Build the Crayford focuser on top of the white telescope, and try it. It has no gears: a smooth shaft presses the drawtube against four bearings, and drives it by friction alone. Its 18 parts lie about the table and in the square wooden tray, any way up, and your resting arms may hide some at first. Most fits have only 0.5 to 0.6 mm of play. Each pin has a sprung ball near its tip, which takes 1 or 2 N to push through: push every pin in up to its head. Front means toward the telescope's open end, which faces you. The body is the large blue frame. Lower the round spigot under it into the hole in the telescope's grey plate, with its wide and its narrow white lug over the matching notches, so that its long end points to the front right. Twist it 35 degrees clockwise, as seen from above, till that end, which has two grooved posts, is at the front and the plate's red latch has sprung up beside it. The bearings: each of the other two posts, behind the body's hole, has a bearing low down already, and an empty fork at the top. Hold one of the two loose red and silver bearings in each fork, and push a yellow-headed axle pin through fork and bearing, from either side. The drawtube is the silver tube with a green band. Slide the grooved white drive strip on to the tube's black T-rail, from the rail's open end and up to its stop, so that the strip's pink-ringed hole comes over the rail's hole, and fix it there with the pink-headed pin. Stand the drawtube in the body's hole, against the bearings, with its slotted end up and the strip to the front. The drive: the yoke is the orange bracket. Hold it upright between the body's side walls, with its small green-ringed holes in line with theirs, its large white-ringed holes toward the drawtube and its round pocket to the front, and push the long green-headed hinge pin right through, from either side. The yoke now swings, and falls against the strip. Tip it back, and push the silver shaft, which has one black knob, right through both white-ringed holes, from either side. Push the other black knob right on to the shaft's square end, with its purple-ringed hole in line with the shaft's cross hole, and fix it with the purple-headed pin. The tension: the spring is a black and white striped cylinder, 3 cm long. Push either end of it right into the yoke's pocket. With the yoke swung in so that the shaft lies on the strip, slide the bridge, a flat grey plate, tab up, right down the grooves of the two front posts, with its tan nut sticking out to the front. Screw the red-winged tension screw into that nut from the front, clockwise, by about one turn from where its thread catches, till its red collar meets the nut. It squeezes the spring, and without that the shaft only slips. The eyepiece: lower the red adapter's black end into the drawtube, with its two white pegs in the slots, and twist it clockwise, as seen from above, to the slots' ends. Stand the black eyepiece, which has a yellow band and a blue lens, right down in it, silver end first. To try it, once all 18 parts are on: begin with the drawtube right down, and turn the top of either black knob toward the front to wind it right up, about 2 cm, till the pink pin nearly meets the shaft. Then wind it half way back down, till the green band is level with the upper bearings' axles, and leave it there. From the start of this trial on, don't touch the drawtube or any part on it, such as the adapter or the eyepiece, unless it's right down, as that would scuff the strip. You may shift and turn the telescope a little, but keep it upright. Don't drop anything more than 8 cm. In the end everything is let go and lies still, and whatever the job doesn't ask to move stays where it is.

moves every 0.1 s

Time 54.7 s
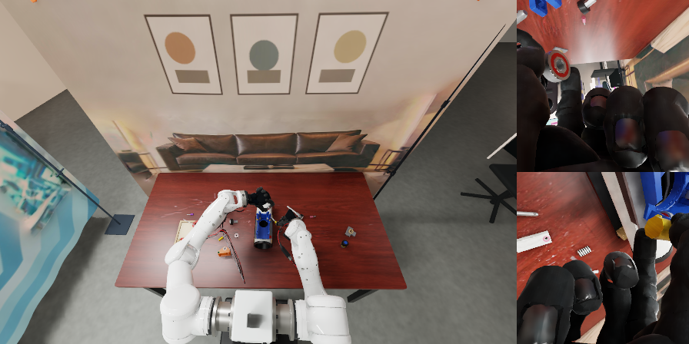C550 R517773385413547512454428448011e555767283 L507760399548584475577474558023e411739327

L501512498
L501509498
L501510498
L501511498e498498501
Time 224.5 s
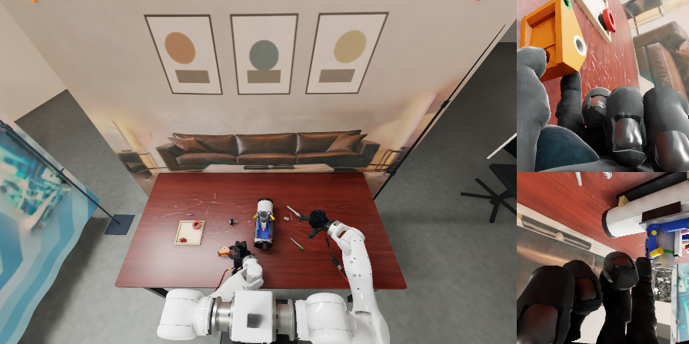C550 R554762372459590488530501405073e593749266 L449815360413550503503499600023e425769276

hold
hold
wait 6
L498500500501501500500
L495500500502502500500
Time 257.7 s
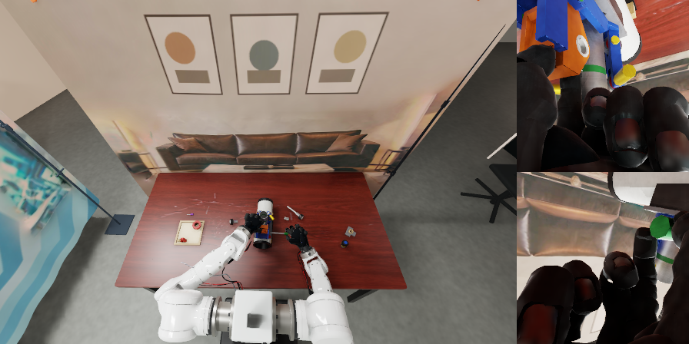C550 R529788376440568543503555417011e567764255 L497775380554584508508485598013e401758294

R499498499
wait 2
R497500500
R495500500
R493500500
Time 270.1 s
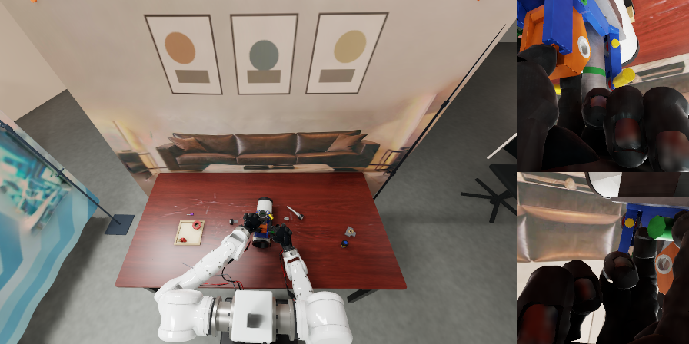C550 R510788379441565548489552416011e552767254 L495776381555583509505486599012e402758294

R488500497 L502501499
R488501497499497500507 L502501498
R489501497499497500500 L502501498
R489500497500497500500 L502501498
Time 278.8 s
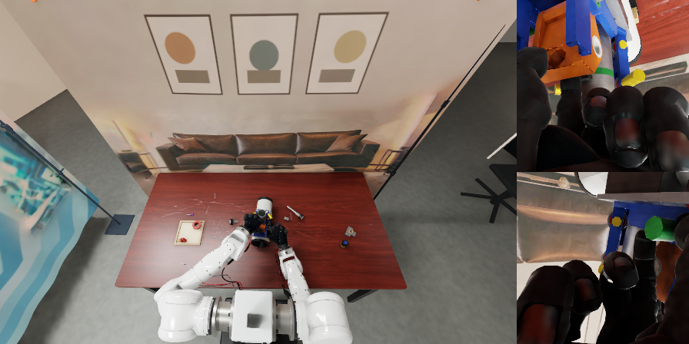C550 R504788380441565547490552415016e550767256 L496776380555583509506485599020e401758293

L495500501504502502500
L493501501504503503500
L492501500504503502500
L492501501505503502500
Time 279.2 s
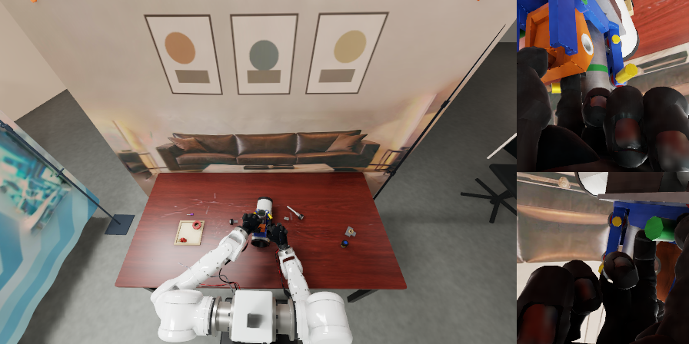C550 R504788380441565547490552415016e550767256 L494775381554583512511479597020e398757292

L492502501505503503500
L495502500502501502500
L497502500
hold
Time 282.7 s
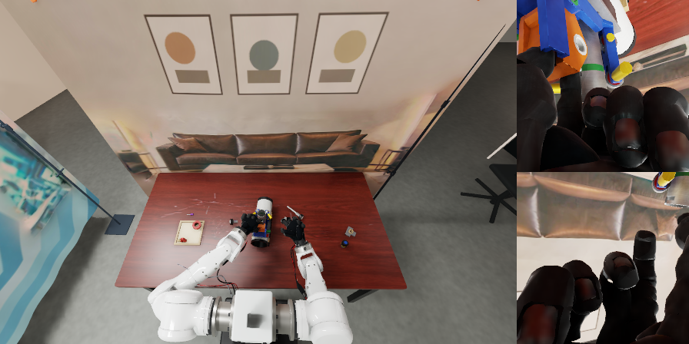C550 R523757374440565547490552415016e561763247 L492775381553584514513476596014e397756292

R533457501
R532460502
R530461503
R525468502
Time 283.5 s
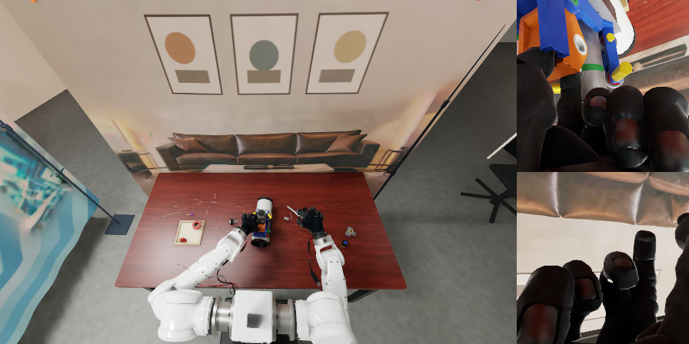C550 R539737375441565548490552415016e569762251 L492775381553584514513476596014e397756292

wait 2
R501501503e502500503
R505499511498503501500e508500510
R512498524495506502500e516498521
R518496534494508503500e523496532
R524494541492510503500e528492539
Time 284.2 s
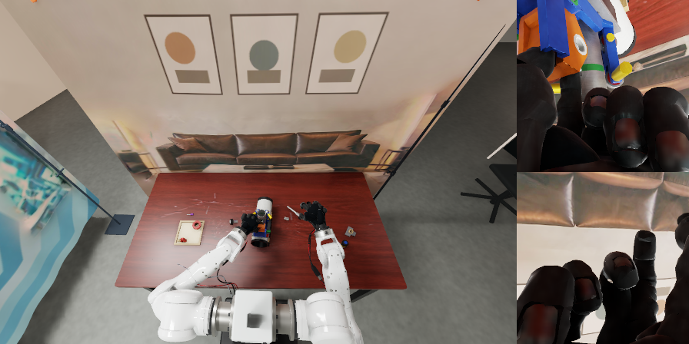C550 R545736385443566548480545413016e576760259 L492775381553584514513476596014e397756292

R531493545490512504500e532487544
R538490546488515504500e534480546
R546488545487517505500e535474545
R551484540487519506500e534468542
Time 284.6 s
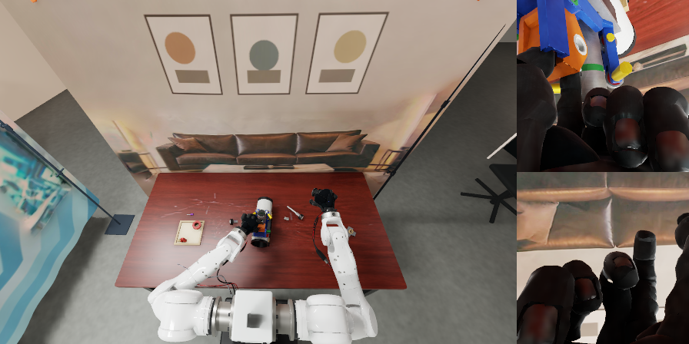C550 R562733402447570548457526414016e589752276 L492775381553584514513476596014e397756292

R556481533487520506500e531465536
R556479525489519507500e527464530
R554478517491519507500e523465522
R547480510492517507500e519469516
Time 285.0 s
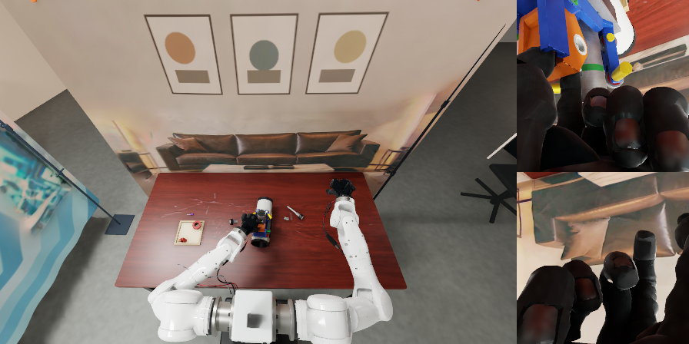C550 R583726410453573550433507426016e600740286 L492775381553584514513476596014e397756292

R535482505494512506500e514476511
R522488503497508504500e508485506
R510495502499503502500e503494502
R502500501
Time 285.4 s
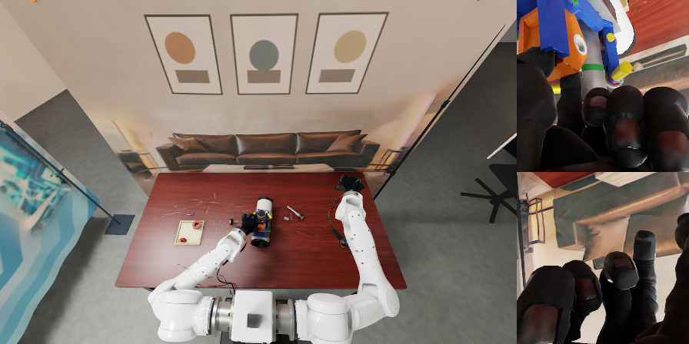C550 R591722411453572551427501432016e603734289 L492775381553584514513476596014e397756292

hold
hold
hold
R497512500
R492525500
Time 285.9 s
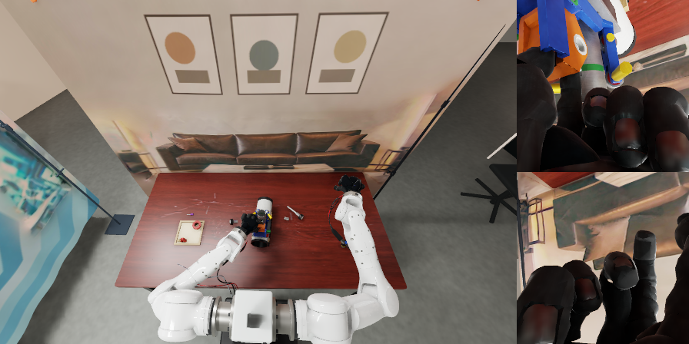C550 R590724411453572552426501432016e602735288 L492775381553584514513476596014e397756292

R487536500
R486538500
R487536500
R487536500
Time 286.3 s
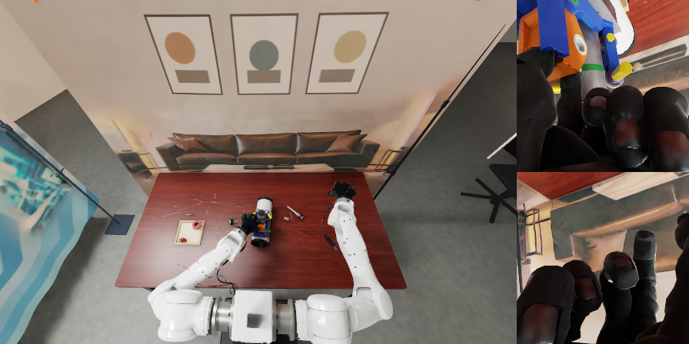C550 R586737412453572552427501432016e599741286 L492775381553584514513476596014e397756292

R488538500
R487540500
R491528499e487515496
R490528499e486515496
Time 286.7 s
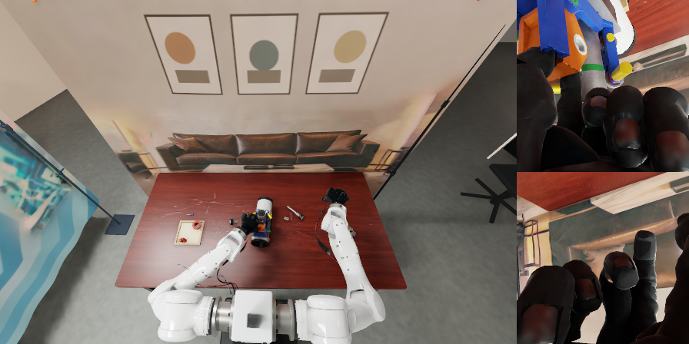C550 R581749412453572551426501432016e594747284 L492775381553584514513476596014e397756292

R490531500
R487540500
R491528500
R491528500
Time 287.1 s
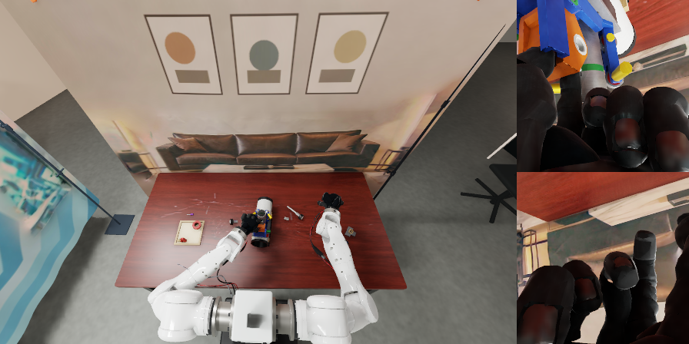C550 R578761412453572552426501432016e589752283 L492775381553584514513476596014e397756292

R490531500
R486540499
R490528499
R491527500
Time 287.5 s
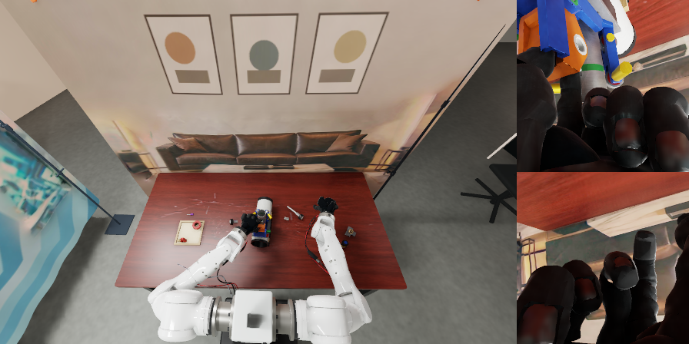C550 R574772413453572551426501432016e584755282 L492775381553584514513476596014e397756292

R490531501
R486540499
R490528499
R491527499
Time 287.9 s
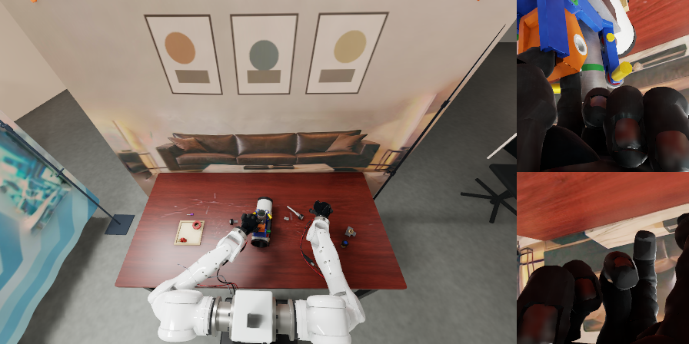C550 R570783413453572551426500432016e579758283 L492775381553584514513476596014e397756292

R490531501
R486539500
R490527500
R492524500
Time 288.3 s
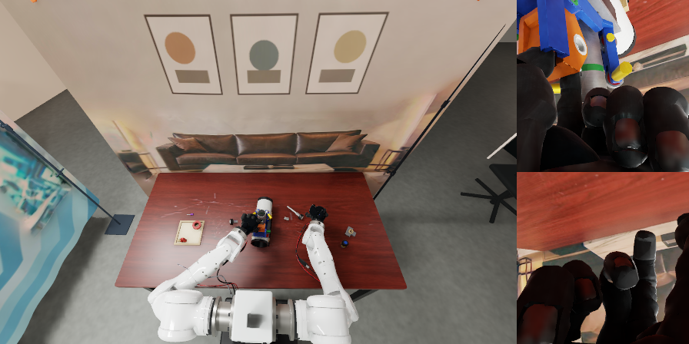C550 R566795413453572551426500432016e574761284 L492775381553584514513476596014e397756292

R492523502
R490527500
R492521501
R495513501
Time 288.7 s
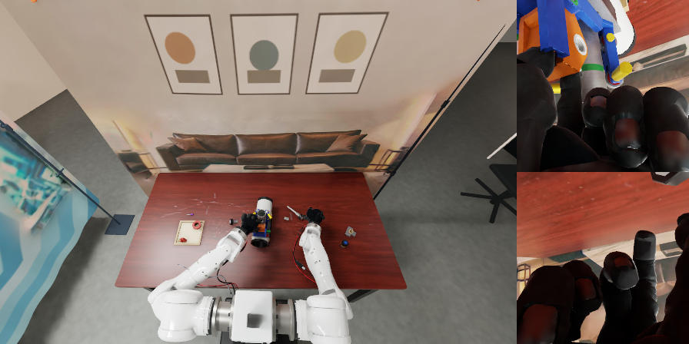C550 R564803414453572551426500432016e570762285 L492775381553584514513476596014e397756292

R496510501
R496510501
R496511500
R496509501
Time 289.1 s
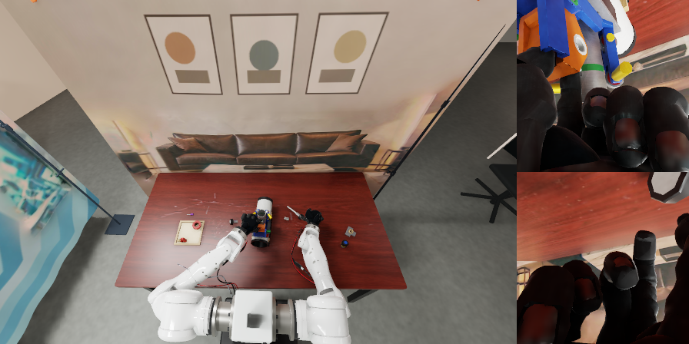C550 R563807414453572551426500432016e568763286 L492775381553584514513476596014e397756292

R497507501
R497506501
R497507501
R496506501
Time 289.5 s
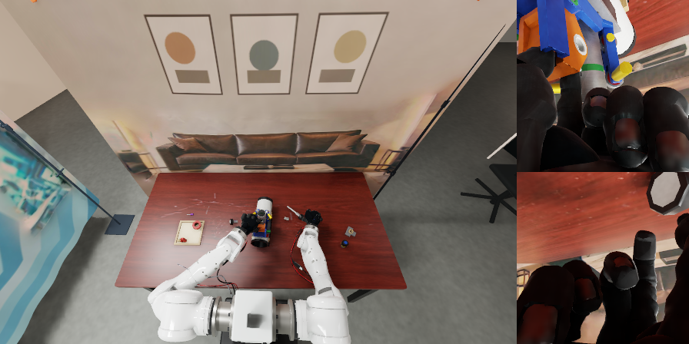C550 R562810415453572551426500432016e567763287 L492775381553584514513476596014e397756292

R497504500
hold
hold
hold
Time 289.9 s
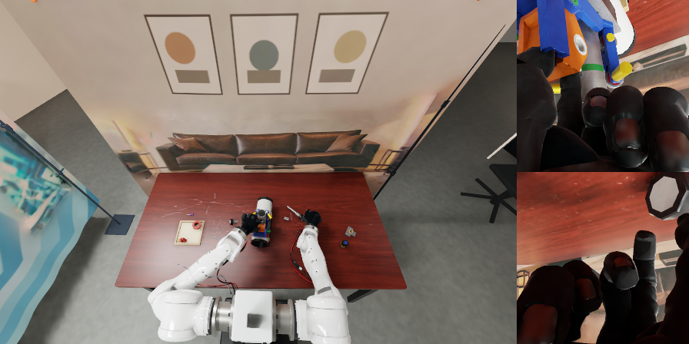C550 R562811415453572551426500432016e566763288 L492775381553584514513476596014e397756292

R498505501501501499530
R498510503501501499530
R497513503500500500516
R498512503
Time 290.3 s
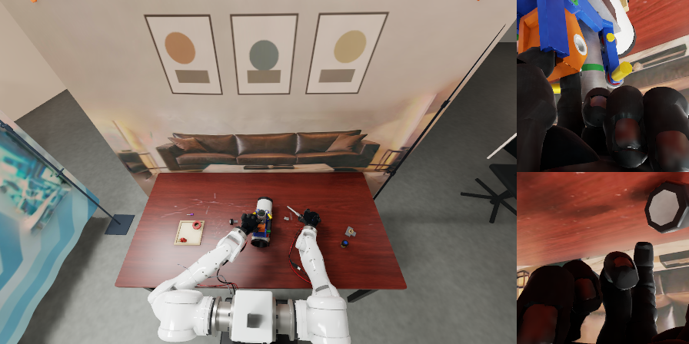C550 R561814416454572552426502433044e564763290 L492775381553584514513476596014e397756292

R498508502
R498507502
R498506502
R498507501
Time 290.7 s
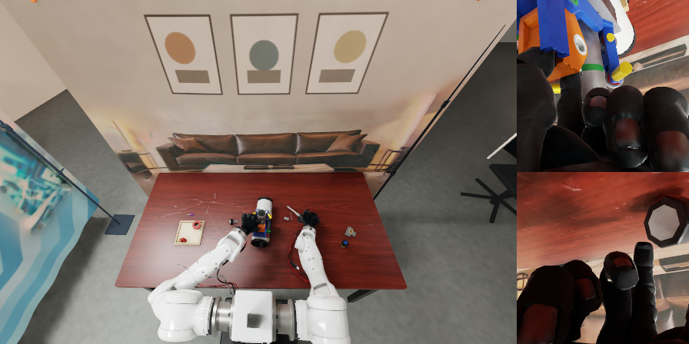C550 R560817416454572552426502433044e562763292 L492775381553584514513476596014e397756292

R499507501
R499507502
R499507502
R499504501
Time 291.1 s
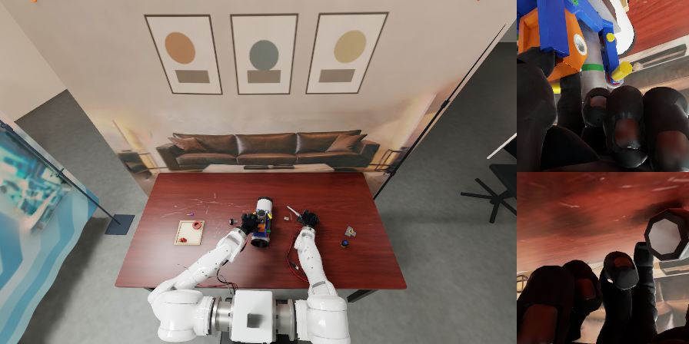C550 R560819417454572552426501433044e561763293 L492775381553584514513476596014e397756292

hold
hold
hold
R499500500500501500479
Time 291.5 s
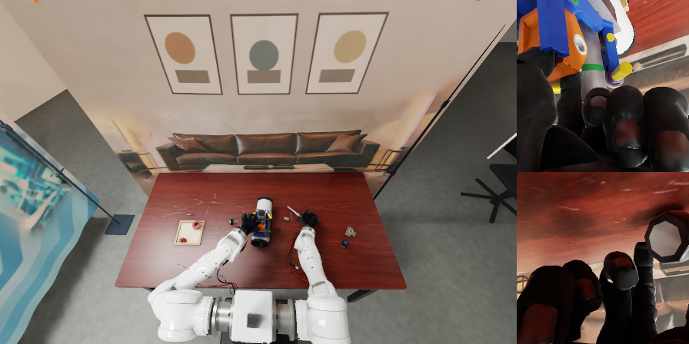C550 R560820417454572552426501433041e561763293 L492775381553584514513476596014e397756292

R499500500500501500479
R499500500500500500491
hold
hold
hold
R501500500500500500506
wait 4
R500490499
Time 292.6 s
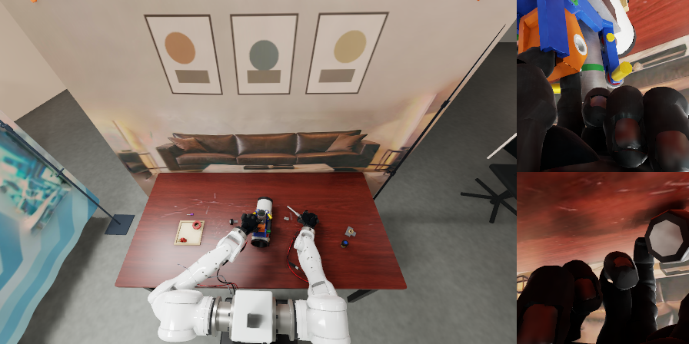C550 R560819417454572552426501433034e561763293 L492775381553584514513476596014e397756292

R499481499
R495474492504496499500
R491474485506492498500
R488476477508489497500
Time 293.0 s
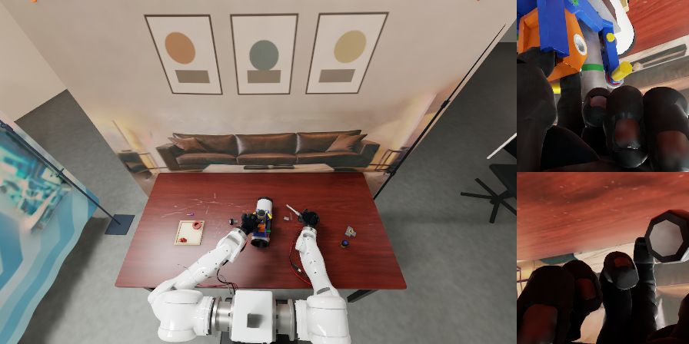C550 R558810413452570553430506428034e566763286 L492775381553584514513476596014e397756292

R486475474509486497500
R485476471510485497500
R486476471510485497500
R485477470510485497500
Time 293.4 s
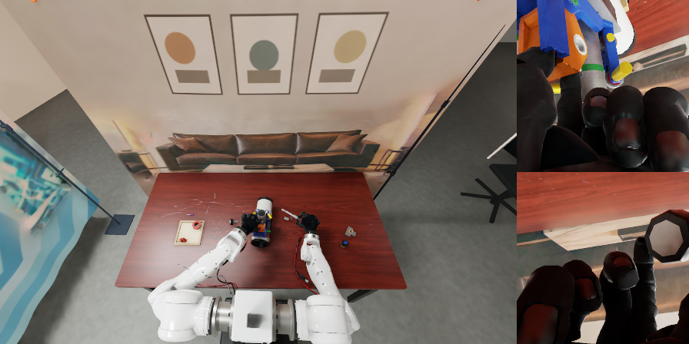C550 R552799403444565551447519417034e575762274 L492775381553584514513476596014e397756292

R485477471510485496500
R484478471510485497500
R483478471511485497500
R483479471510486497500
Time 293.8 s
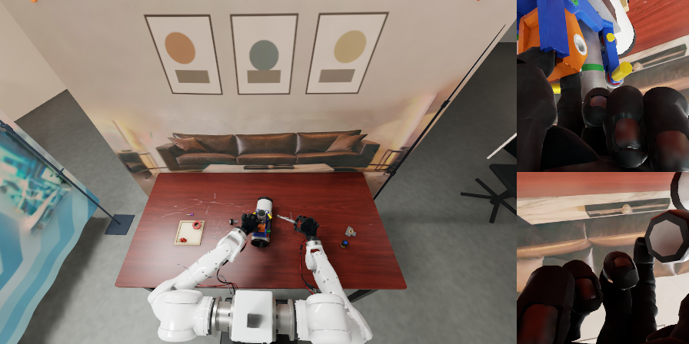C550 R546790392436560548466534412034e582758267 L492775381553584514513476596014e397756292

R482479471510486497500
R481480473510486497500
R481482476509486497500
R486488484505491498500
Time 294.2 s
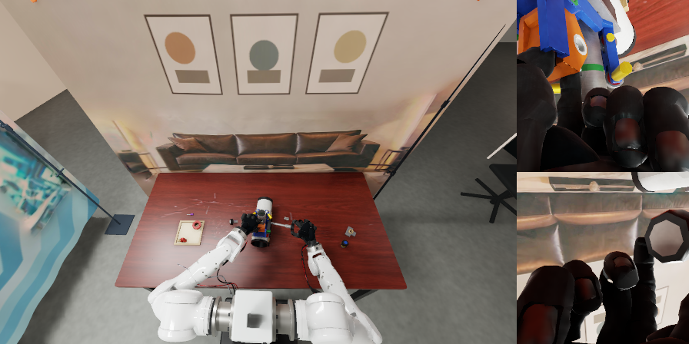C550 R538782383430557543484547413034e587754263 L492775381553584514513476596014e397756292

R491494491503496499500
R492497494502497500500
R493497495
R493496496501498499500
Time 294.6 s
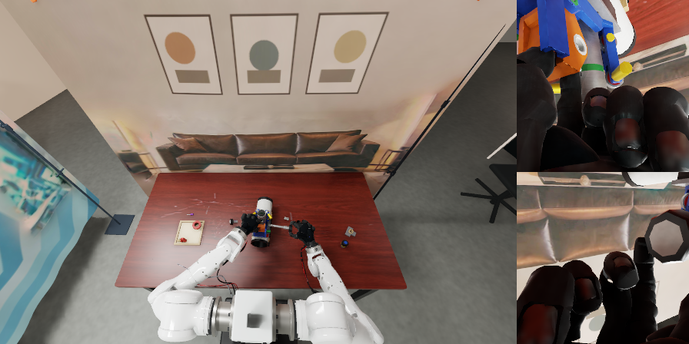C550 R536781381429557542488549413034e588754263 L492775381553584514513476596014e397756292

R493496496502498499500
R495498497
R497499498
R498499499
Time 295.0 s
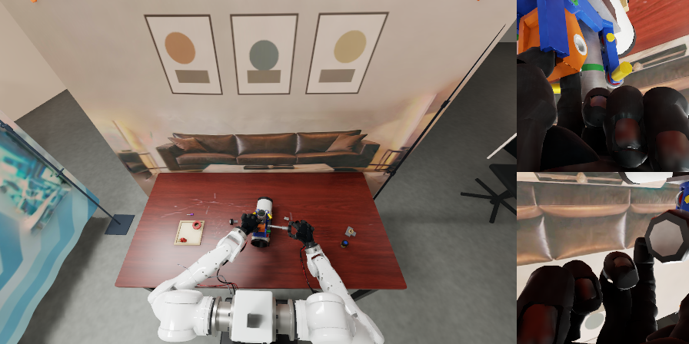C550 R534780380429557542489550414034e588754263 L492775381553584514513476596014e397756292

R498499499
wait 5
R497500500
R494499500500499500500
R493499501
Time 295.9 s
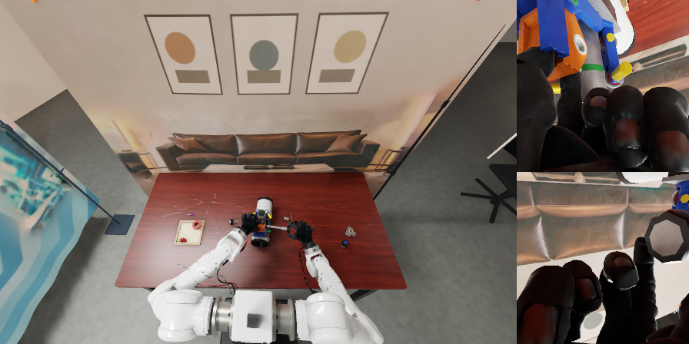C550 R533780380429557541490550414034e588754262 L492775381553584514513476596014e397756292

R495498501
R497499501
hold
hold
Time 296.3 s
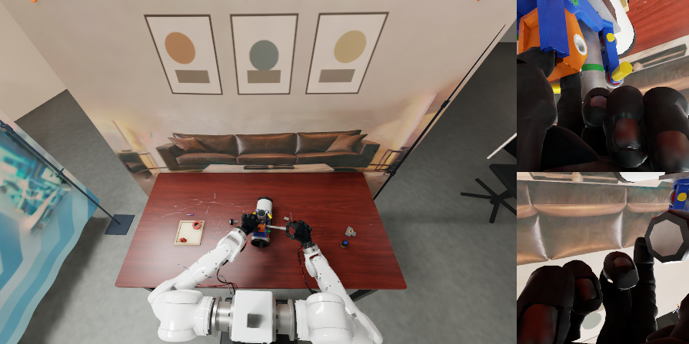C550 R532780380429557541490550414034e587754263 L492775381553584514513476596014e397756292

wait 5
R500500501500499500500
R500500502
R498500501
R497500500
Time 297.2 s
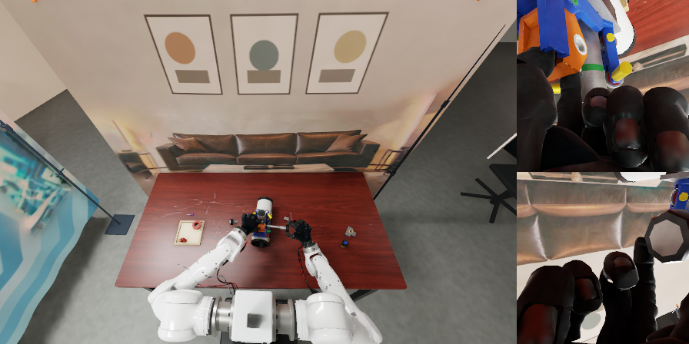C550 R531780380428557541491550414034e587754264 L492775381553584514513476596014e397756292

R496500500
R496500501
R496499501
R496500500
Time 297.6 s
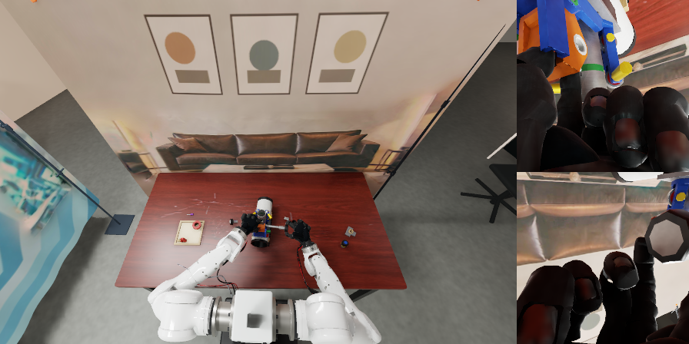C550 R530780381428557541491550414034e587755264 L492775381553584514513476596014e397756292

R498500500
hold
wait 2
R496500501
R493500501
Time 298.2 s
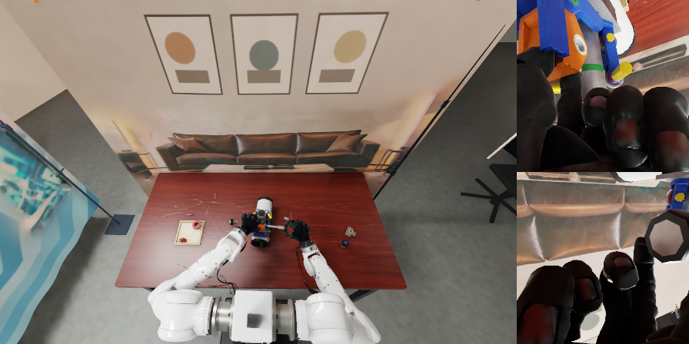C550 R529780381428557541491550414034e586755264 L492775381553584514513476596014e397756292

R492500501
R492499501
R491499501
R491499501
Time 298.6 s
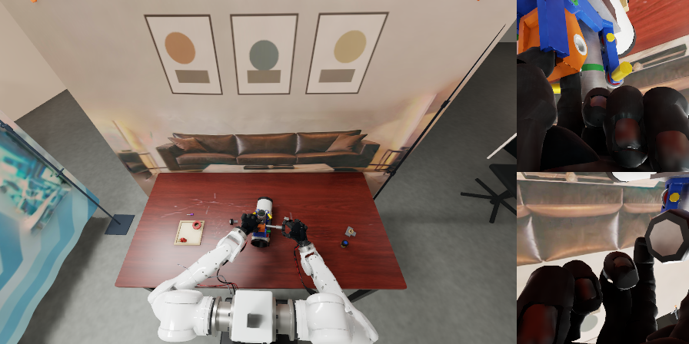C550 R526780381428557541491550414034e585756265 L492775381553584514513476596014e397756292

R491499501
R491499501
R491499501
R492499501
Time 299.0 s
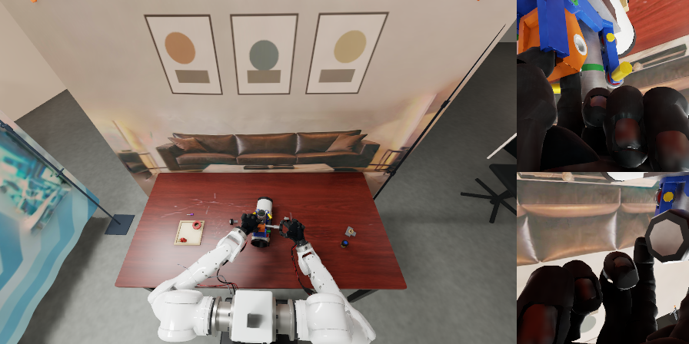C550 R522780382428557541491550414034e583757266 L492775381553584514513476596014e397756292

R494499500
R494499500
R493499500
R494499501
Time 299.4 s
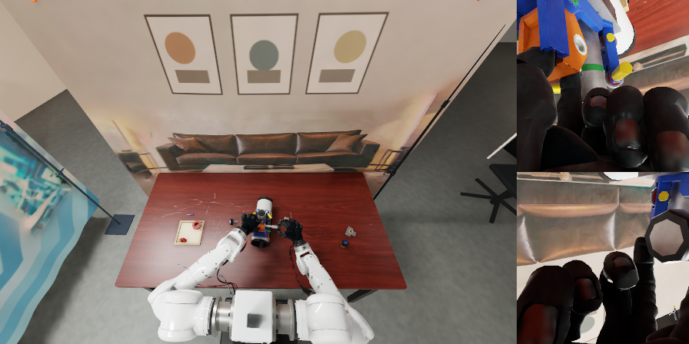C550 R520780382428557541491550414034e582758266 L492775381553584514513476596014e397756292

R497499500
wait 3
R497500500
R494500501
R492500501
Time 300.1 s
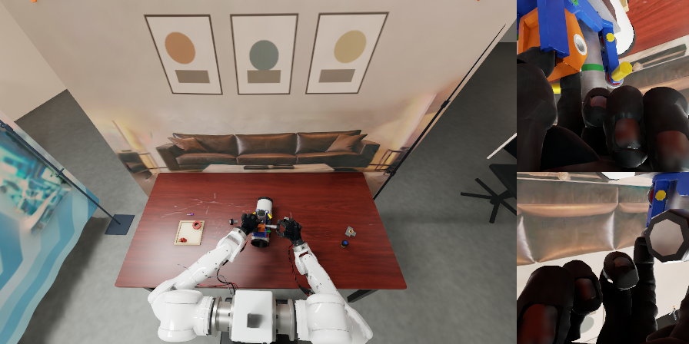C550 R518780382428557541491550414034e581759266 L492775381553584514512476596014e397756292

R492500501
R492500501
R492500501500499499500
R492500501
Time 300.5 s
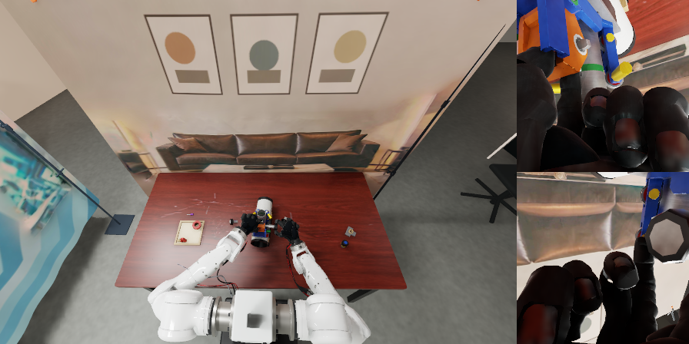C550 R515780383428557540491550414034e580759267 L492775381553584514512476596014e397756292

R492500501
R495500500
R495501500
R494501500
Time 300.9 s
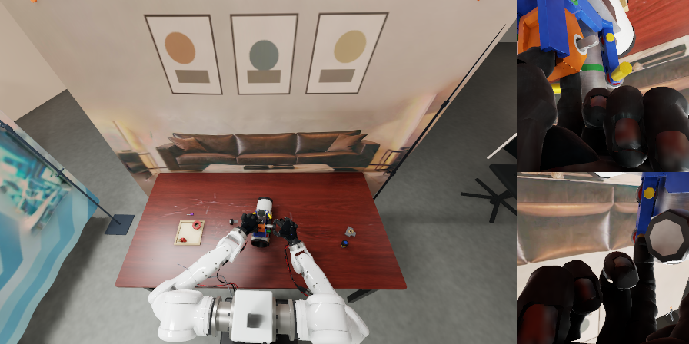C550 R513780383429557540492550414033e579760268 L492775381553584514512476596014e397756292

R495500500
R495500500
R493501500499500499500
R494500500
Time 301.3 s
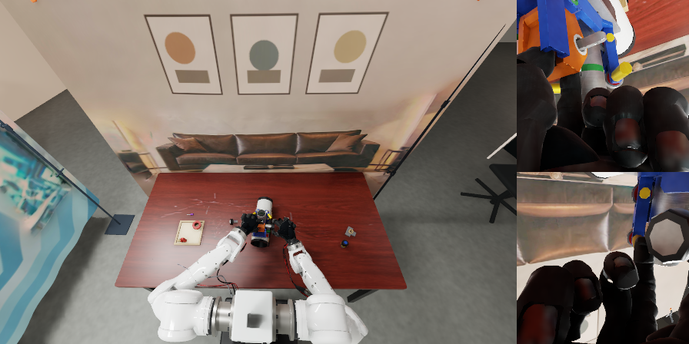C550 R511780383429558540492550414033e578760268 L492775381553584514512476596014e397756292

R496500500
hold
hold
hold
L500500499500500500522
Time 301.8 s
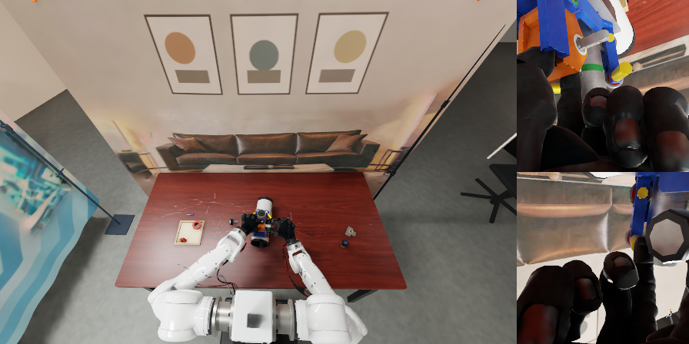C550 R511780383429558540492550414033e578760269 L492776381553584514512476596016e397756292

L500500499500500500522
L501499499500501500511
L502496500
L502496500
